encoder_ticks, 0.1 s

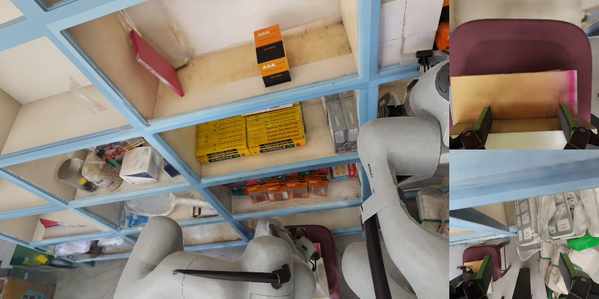R joints -4 -64 -8 -161 -3 125 -5, 346 -361 284, 48 1 -88, -3 -100 -3, 87. L joints 76 -73 -157 -137 8 206 -107, 171 -7 -358, 33 1 -94, 8 -100 2, 88. Camera -158 -197 1006, 51 34 -79, 10 -94 -33
2005,1324,1960,217,2017,3474,1991,87,2908,1215,260,490,2134,4393,828,88

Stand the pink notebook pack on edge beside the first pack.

2005,1324,1960,217,2017,3474,1991,87,2836,1295,296,410,2137,4359,835,87
